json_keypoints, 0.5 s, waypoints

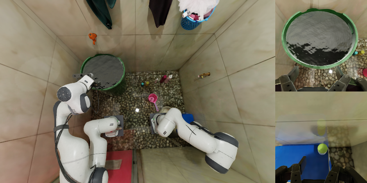R -194 -762 360, -4 -43 -90, -100 5 2, 58. L 351 340 812, 48 1 -88, 3 -100 0, 87. Camera 69 -5 1544, 25 -3 -97, -6 -100 2
{"right": {"points": [-189.4, -709.9, 468.4, -155.1, -764.0, 359.7, -232.6, -759.8, 360.9]}, "left": {"points": [293.1, 338.4, 916.8, 352.4, 285.9, 811.9, 349.5, 393.2, 811.4]}}

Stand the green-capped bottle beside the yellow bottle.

{"right": {"points": [-204.0, -746.1, 403.3, -169.7, -803.2, 296.2, -247.1, -796.6, 296.1]}}
